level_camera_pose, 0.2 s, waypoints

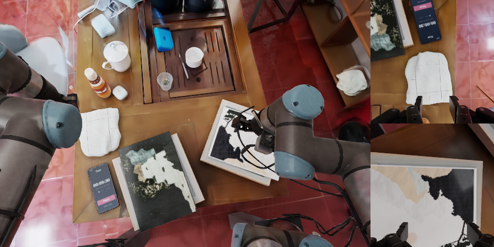R 214 735 194, -12 99 3, -93 -12 33, 87. L -350 619 229, 0 100 1, -99 0 -13, 43. Camera 851, 0 95 30, 100 0 0
R553684299488599503407488533087 L412655307500600501401500487043

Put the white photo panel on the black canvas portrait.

R565675294463592513413460531088 L412655307500600501401500487044
